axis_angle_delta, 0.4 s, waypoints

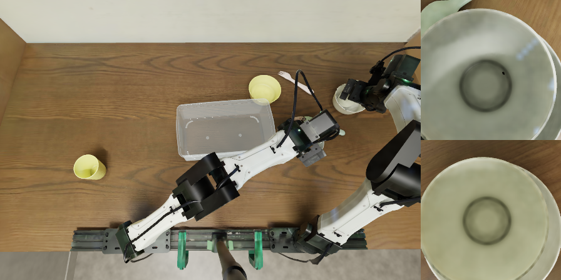R 458 -479 91, 44 -19 -88, -40 -92 0, 92. L 298 -279 76, 26 -47 -84, -87 -49 1, 92. Camera 63 32 788, 32 0 -95, 0 -100 0

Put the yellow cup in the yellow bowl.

right position: -0.7 2.8 6.2; rotation: -0.09 -0.69 0.72 9.2; gripper: 9.2
left position: 0.5 1.7 8.9; rotation: -0.48 -0.45 0.76 11.8; gripper: 9.3
